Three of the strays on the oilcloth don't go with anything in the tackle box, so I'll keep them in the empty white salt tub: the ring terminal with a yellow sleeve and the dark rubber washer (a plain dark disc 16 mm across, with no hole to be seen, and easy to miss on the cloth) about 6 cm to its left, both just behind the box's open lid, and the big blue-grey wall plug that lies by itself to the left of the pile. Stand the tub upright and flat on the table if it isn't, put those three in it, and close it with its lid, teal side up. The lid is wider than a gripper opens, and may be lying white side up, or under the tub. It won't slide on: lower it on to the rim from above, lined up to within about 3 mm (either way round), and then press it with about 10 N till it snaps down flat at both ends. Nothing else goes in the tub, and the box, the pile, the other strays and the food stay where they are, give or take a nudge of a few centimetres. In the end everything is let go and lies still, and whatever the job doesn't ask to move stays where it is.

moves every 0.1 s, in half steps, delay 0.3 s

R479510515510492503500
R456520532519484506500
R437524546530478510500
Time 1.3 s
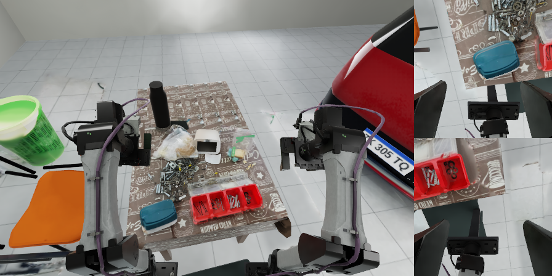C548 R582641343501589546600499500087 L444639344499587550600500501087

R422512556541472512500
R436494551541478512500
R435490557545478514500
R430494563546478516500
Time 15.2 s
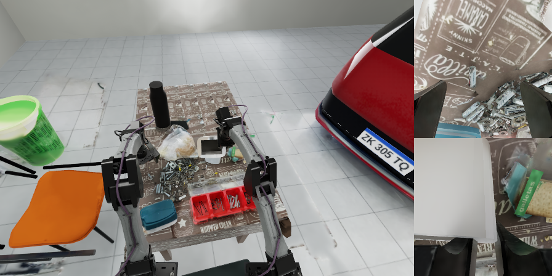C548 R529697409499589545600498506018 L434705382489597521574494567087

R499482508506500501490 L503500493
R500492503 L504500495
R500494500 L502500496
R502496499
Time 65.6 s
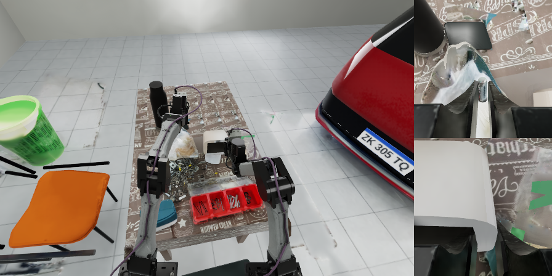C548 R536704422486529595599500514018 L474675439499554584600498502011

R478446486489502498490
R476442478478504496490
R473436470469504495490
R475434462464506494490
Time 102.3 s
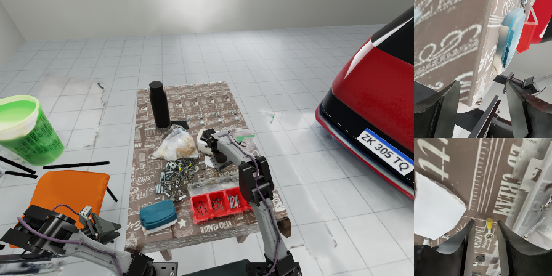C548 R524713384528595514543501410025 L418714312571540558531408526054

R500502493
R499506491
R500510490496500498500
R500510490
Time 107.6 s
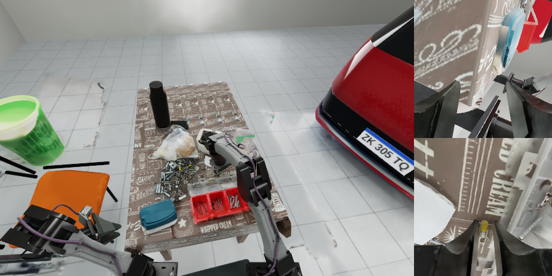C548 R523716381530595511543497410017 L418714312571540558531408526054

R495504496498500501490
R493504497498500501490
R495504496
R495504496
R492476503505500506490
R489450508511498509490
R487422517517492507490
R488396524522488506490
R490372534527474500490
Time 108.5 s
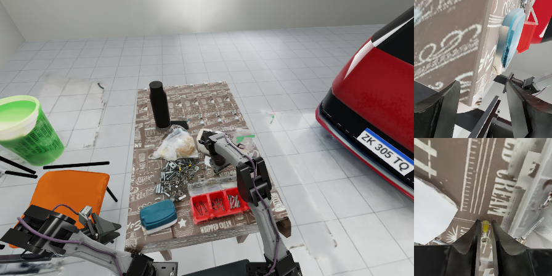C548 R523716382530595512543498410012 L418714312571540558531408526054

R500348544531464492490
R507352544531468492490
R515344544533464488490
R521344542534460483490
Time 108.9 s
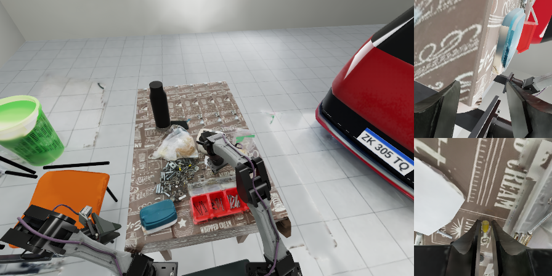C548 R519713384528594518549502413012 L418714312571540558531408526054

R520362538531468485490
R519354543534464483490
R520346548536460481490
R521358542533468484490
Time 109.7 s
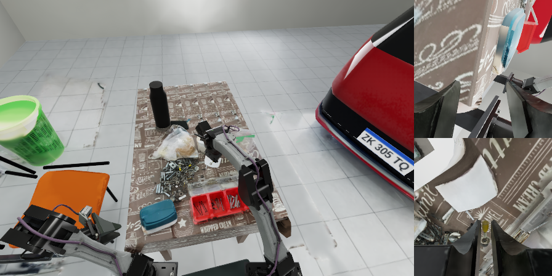C548 R519698392528587541575507434012 L418714312571540558531408526054

R516362583541464485490
R516370573539472489490
R518386583538472487490
R520406592537472486490
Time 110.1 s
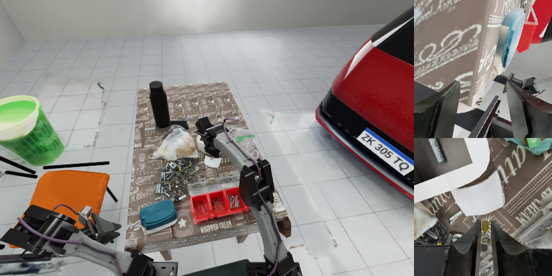C548 R518692398525582552586507449012 L418714312571540558531408526054

R521414601537472486490
R523432607535472487490
R522446598529474486490
R515446588527476490490
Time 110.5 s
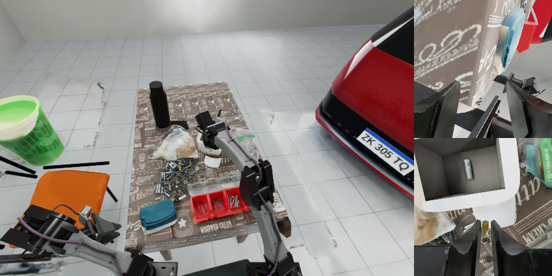C548 R516685408518573565593509464012 L418714312571540558531408526054

R512436571525480494490
R511432563524484495490
R517436557522486496490
R517436554522488496490
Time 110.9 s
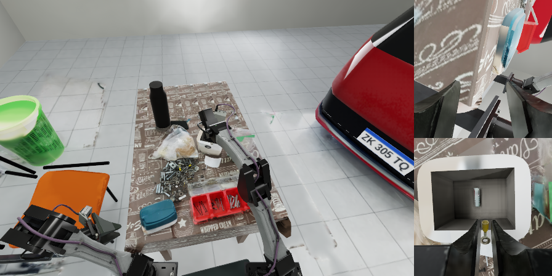C548 R516687419514568572597507475012 L418714312571540558531408526054

R520438548519488496490
R519434546520490498490
R517432540519492499490
R519432536519494499490
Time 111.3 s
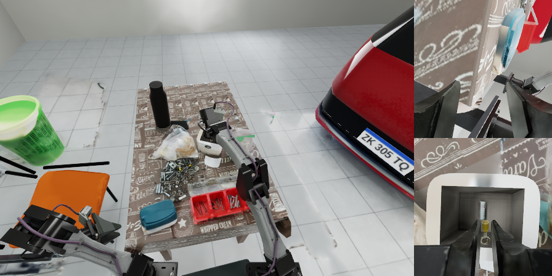C548 R515688424511566575598505481012 L418714312571540558531408526054

R518432539519494499490
R521434542520492498490
R521434536519494499490
R522436531517496500490
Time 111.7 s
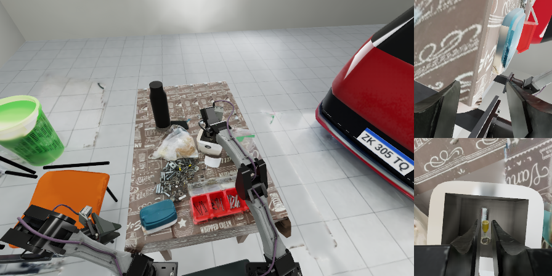C548 R515688426509564576599505484012 L418714312571540558531408526054

R522434526517498500490
R520434525516498501490
R520436525516498501490
R522436524514500499490
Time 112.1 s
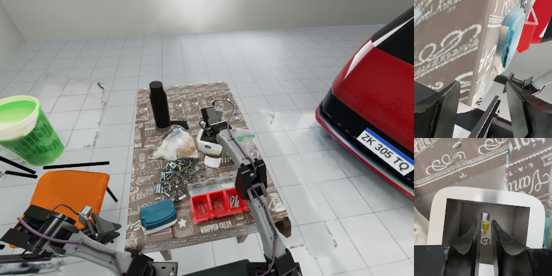C548 R515688428508563577599505486012 L418714312571540558531408526054

R520442520514500499490
R514458512510500500490
R506484501
R500488497
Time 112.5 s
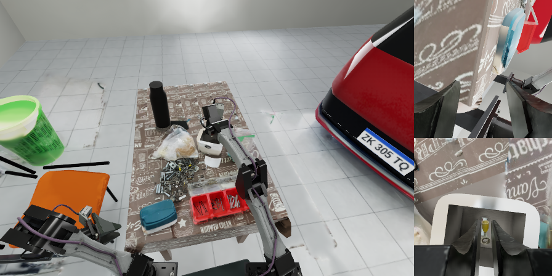C548 R516682431507559581599506487012 L418714312571540558531408526054

R499488496
R499488496
R499488496
R500482497
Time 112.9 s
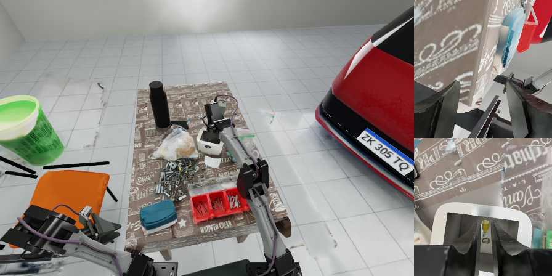C548 R517681431507558581599505487012 L418714312571540558531408526054

R499476498
R500476500
R500480500
R500488500
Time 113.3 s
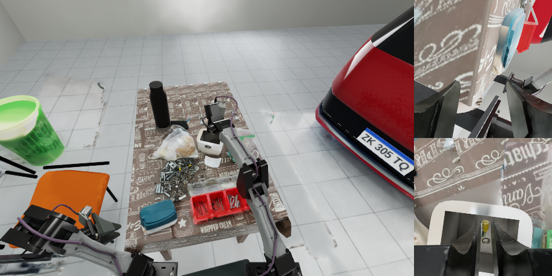C548 R518683431508559580599505487012 L418714312571540558531408526054

hold
hold
hold
hold
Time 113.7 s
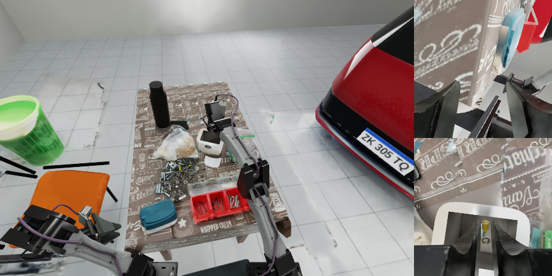C548 R518680431507558581599506487012 L418714312571540558531408526054

R497524502496496498490
R491546504490492497490
R489566505486490495490
R486588505483488493490
R492622499476490488490
R497648490469492485490
R501646484469494488490
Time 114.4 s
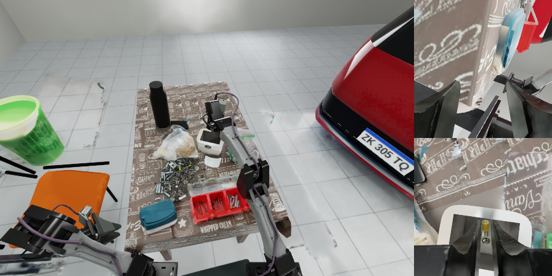C548 R516677433504555584599508490012 L418714312571540558531408526054

R501630484472496488490
R502618486476496490490
R504618485476496490490
R504606485477496489490
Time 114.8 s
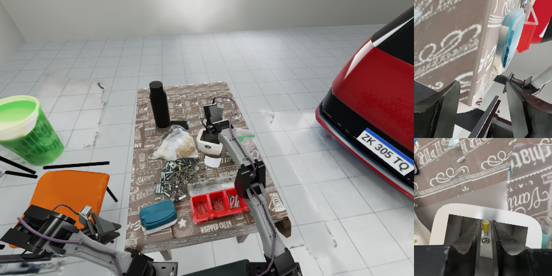C548 R515687433504560580600504491012 L418714312571540558531408526054

R502602486479496491490
R503596488479496491490
R503588488481498491490
R503576488483498493514
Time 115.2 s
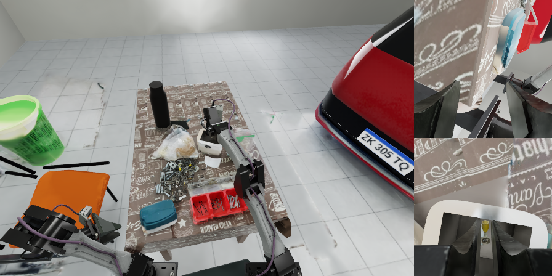C548 R516691433505562578600503491012 L418714312571540558531408526054

R503572488484498492509
R505572486484498492507
R505570489485498493500
R506566488485498493500
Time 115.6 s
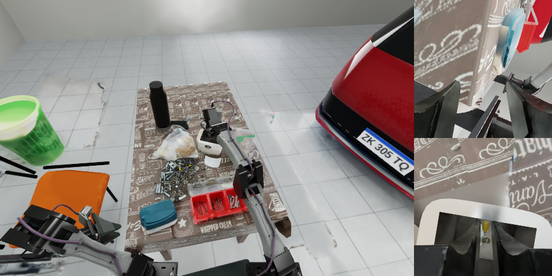C548 R515694432505563577600502492022 L418714312571540558531408526054

R505554489488498494500
R503534490492498496500
R501514494
R500504497
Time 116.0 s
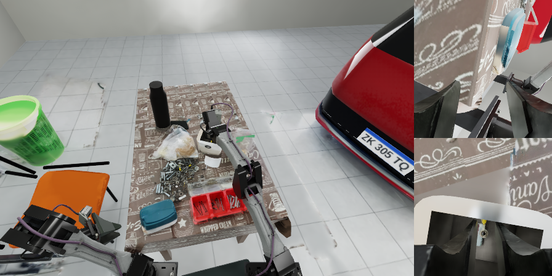C548 R516701432506567574600499492020 L418714312571540558531408526054

R497464502505500504500
R496434505511500505500
R496396505516500508500
R496358505523500511500
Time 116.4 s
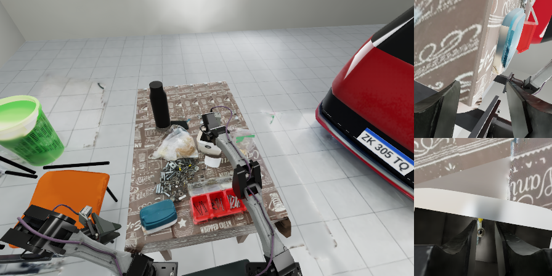C548 R516704431507569572600498492020 L418714312571540558531408526054

R494340485523500511500
R494344485521500509500
R494348468519500509500
R488386452512500506500
R485426425498500501500
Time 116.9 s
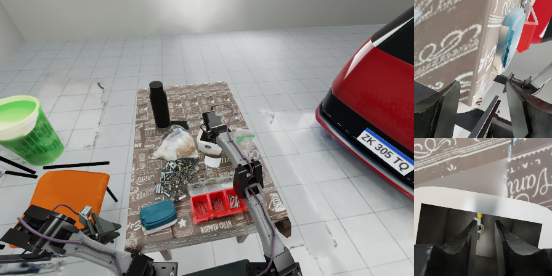C548 R517695428507568573600498493020 L418714312571540558531408526054

R478438425498502501500
R473446426496494501500
R477456420487488499500
R477468418482480499500
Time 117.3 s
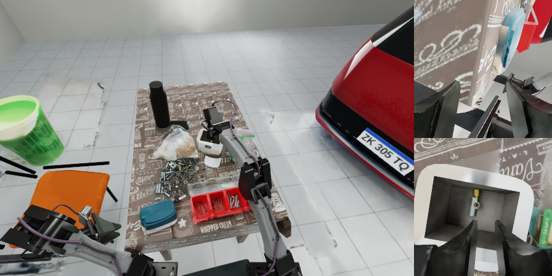C548 R516688419505570571600497495020 L418714312571540558531408526054

R472478417474472499500
R466490409470464497505
R462494407469460498505
R461494405468460496506
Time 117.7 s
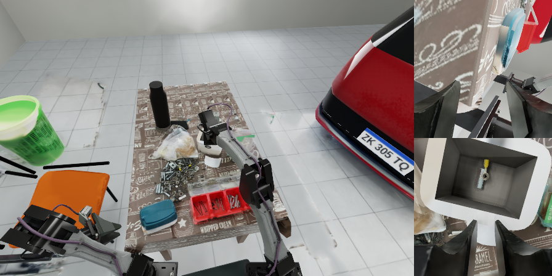C548 R513690409502577564600495504020 L418714312571540558531408526054

R462496404466458497500
R464498410466460497500
R466502419467460499500
R472510434474468499500
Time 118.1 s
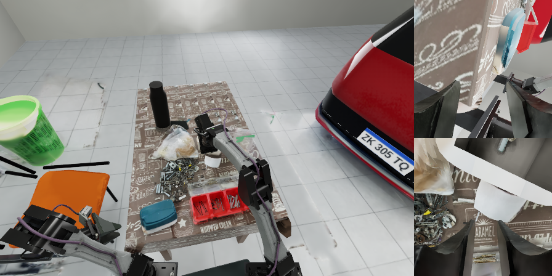C548 R507695396494588548597494523027 L418714312571540558531408526054

R476526446479474498500
R482540451483482497500
R487544455483486497500
R489540464486490498500
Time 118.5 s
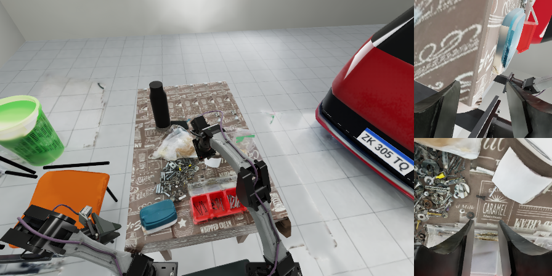C548 R503695388487592536592497539027 L418714312571540558531408526054

R485514483496492501500
R486512488497494502500
R485518486496494501500
R485520486496494501500
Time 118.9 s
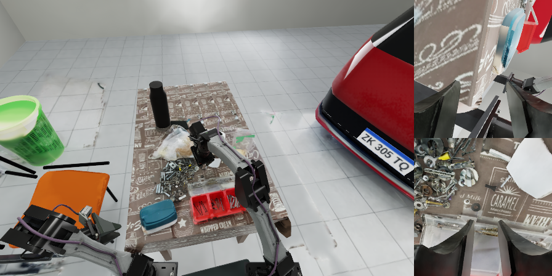C548 R503701383488595529590498543027 L418714312571540558531408526054

R485520486496494501500
R484526485496494501500
R488524487496494501500
R487518489496496501500
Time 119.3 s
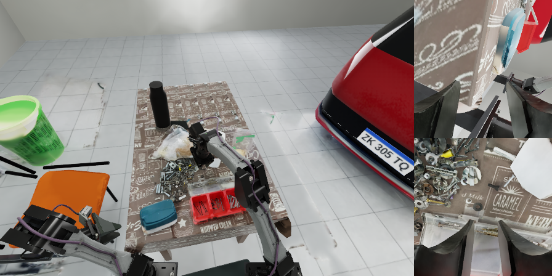C548 R502702382488595528589499545027 L418714312571540558531408526054

R488512494
R488510494
R486506495
R488504497
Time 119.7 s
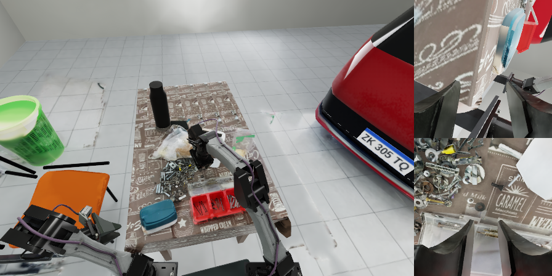C548 R502705380488596526589499546027 L418714312571540558531408526054

R489502495
R492500499
R496498501
R498496504
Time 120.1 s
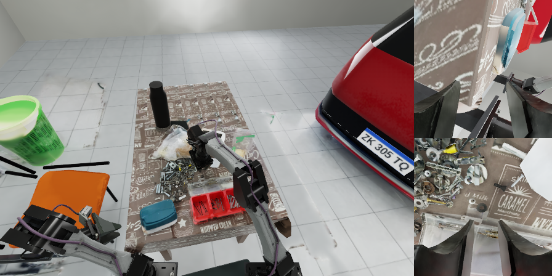C548 R501706380488596524588499547027 L418714312571540558531408526054

R498496504
R500496503
R500496503
R500496503
R500496503
R500496503
R500496503
R500496503
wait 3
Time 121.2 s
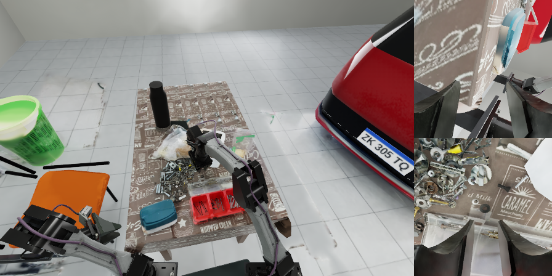C548 R501706380487596525588500547027 L418714312571540558531408526054

hold
R502514499499500498500
R502524496496500498500
R502532496494500495500
R505534494492500496500
R504532492492500496500
R506524491494500495500
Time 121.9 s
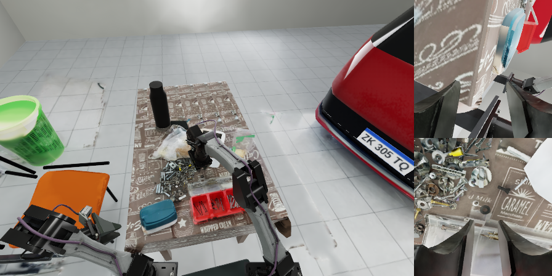C548 R500706380487596525588500547027 L418714312571540558531408526054

R506522491495500496500
R506526491494500495500
R506526491494500495500
R507528490492500496500
